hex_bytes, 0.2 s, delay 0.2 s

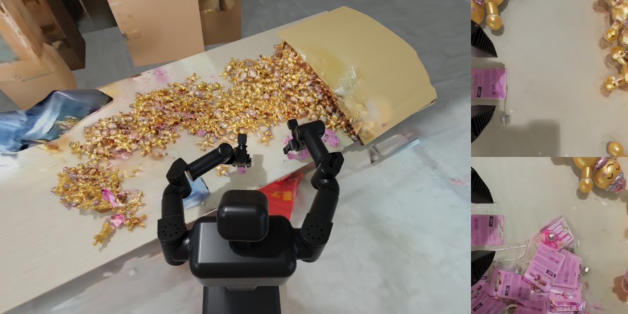R 313 1303 794, -6 97 23, 96 0 27, 56. L 21 1302 699, 1 97 25, 100 0 -5, 58. Camera 1346, -1 87 50, 100 1 0

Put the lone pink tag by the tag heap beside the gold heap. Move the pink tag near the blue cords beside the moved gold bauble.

7FF7FF8048008008006A47FD7FA8007FD80180164D
